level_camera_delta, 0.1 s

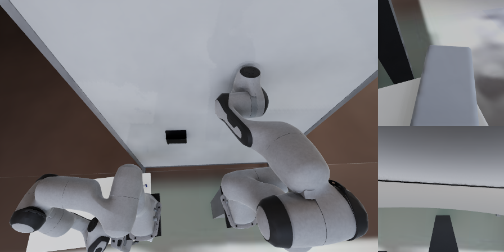R 203 810 480, 0 100 -1, 99 0 11, 78. L -308 1276 -20, 63 77 -13, -20 -1 -98, 78. Camera 1289, -2 89 46, 100 2 0

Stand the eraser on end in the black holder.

L500497501500500500500
